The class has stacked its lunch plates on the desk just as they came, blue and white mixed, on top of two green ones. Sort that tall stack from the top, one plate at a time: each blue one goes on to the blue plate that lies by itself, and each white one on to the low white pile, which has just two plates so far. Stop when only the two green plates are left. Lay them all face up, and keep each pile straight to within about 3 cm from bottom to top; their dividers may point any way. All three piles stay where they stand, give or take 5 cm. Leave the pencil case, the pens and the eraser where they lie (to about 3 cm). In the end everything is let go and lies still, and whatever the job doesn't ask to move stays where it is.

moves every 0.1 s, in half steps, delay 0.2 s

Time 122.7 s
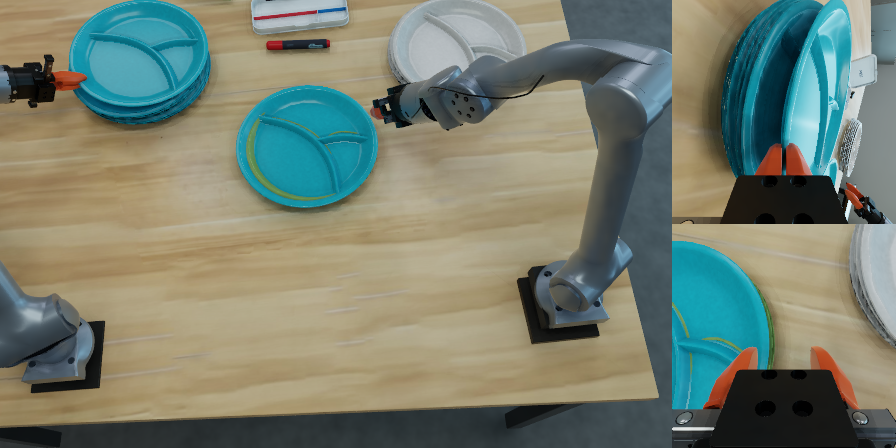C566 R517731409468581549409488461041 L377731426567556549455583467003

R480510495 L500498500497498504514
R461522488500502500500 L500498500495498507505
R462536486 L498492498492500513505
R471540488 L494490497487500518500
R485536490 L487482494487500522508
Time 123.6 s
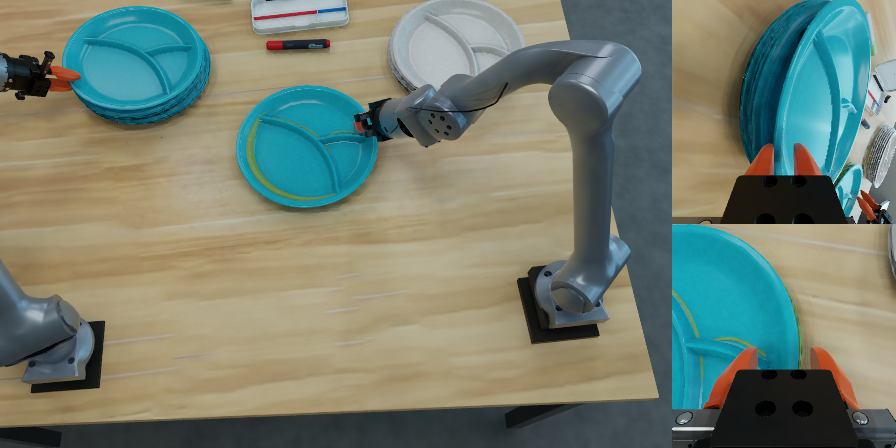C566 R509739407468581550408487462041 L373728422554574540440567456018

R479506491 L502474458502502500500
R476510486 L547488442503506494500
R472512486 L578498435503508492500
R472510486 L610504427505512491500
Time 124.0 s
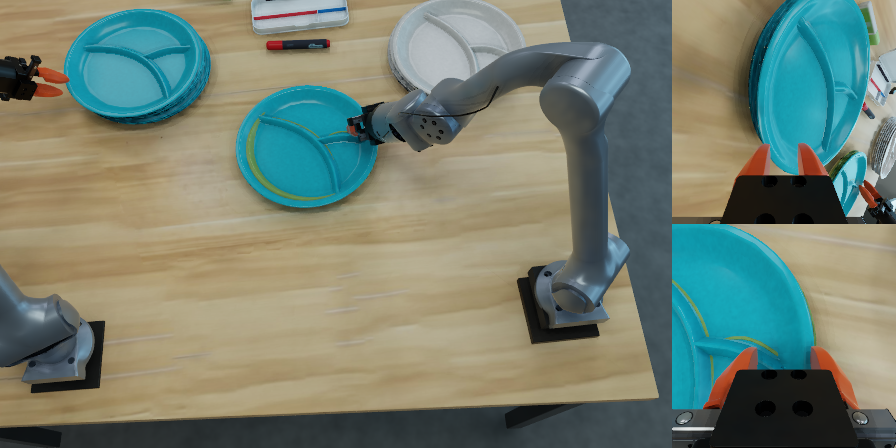C566 R505740405468581550408487463041 L375723413555574539439567458023

R474508486 L622506427506512489500
R473506488 L627508421504512488505
R475504488 L624508423503512490505
R479504489 L626510423505512491500
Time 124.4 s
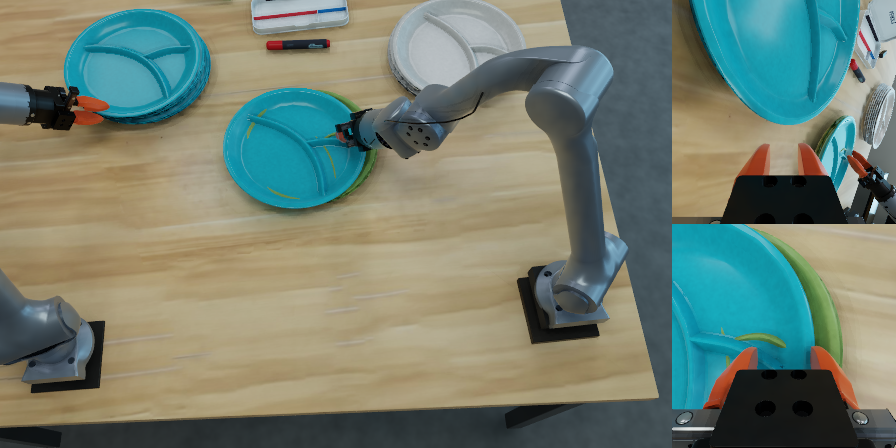C566 R500741403469581550408487462042 L399725399564568537442574466025

R483504491 L626510423506514489500
R495490495 L618514426503514490500
R504478501 L608516435503512492500
R519466509 L584520453503508494500
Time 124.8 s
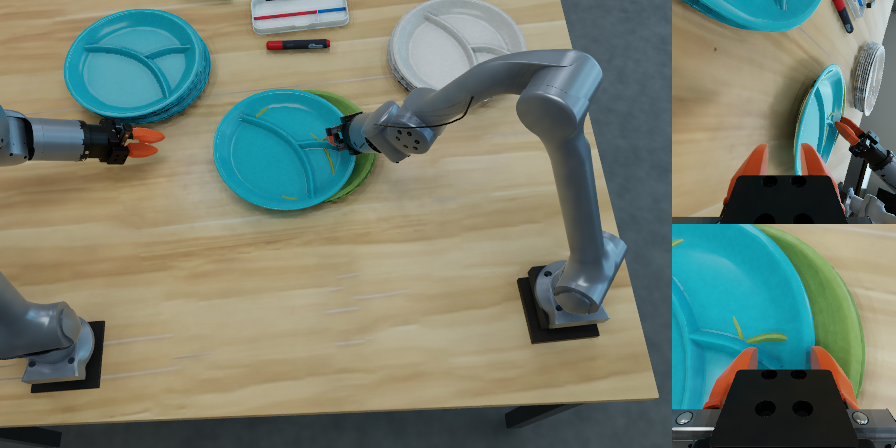C566 R497741401469581549408488462042 L424727384572561534445579474027

R532464515 L561522468501506496500
R553474524 L535520485
R567484528 L515518494
R563492525 L504510501
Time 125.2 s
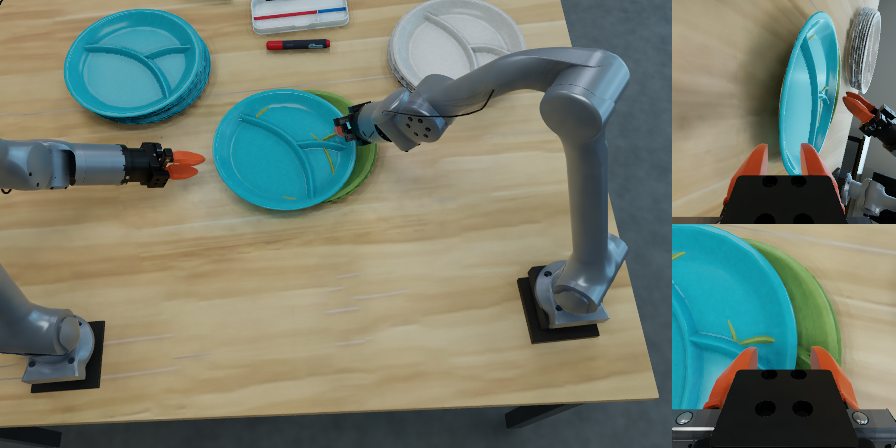C566 R503735404468581549409488461042 L438731378575558531447582478027

R551496522 L500504500
R529500512
R511500506
hold
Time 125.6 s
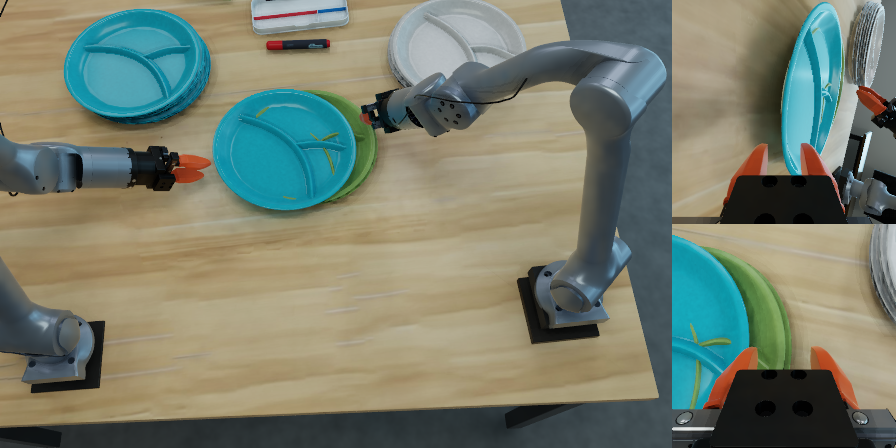C566 R513734408469581550408488462042 L438732378575558531447582477027

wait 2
L499506506502500500500
L500512512506500499500
L508518511
L513522508
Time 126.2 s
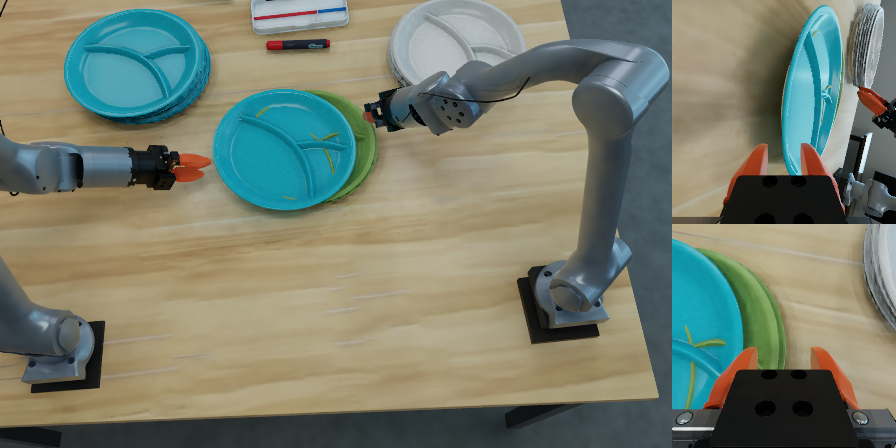C566 R513734409469581549408488462042 L439733379575557533447582479027

L523522509
L529524510
L525520506500502498485
L518516503500502498485
